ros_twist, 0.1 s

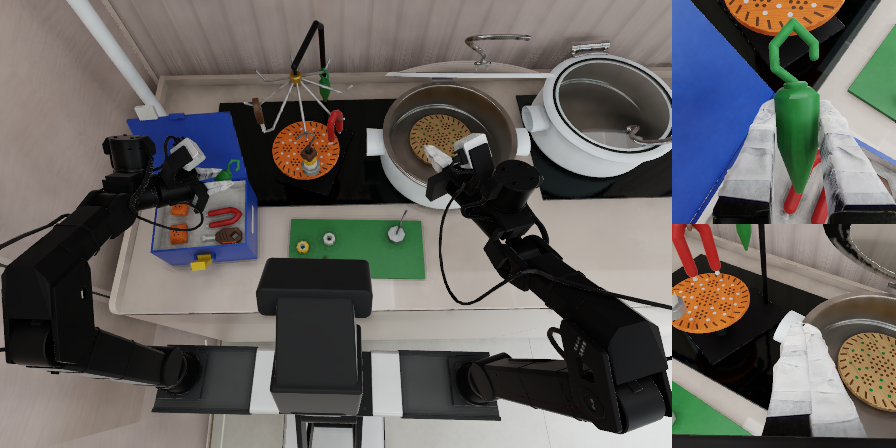R 379 -184 290, 85 49 -20, 50 -87 1, 0. L 362 221 203, 53 -62 -57, -79 -60 -8, 25. Camera 9 -31 844, 37 2 -93, 3 -100 -1

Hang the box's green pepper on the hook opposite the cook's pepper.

right_twist: {linear: {x: 0.000, y: 0.000, z: 0.000}, angular: {x: 0.00, y: 0.00, z: 0.00}}
right_gripper: {position: 0.000}
left_twist: {linear: {x: -0.012, y: -0.030, z: 0.038}, angular: {x: -0.30, y: -0.22, z: 0.20}}
left_gripper: {position: 0.012}
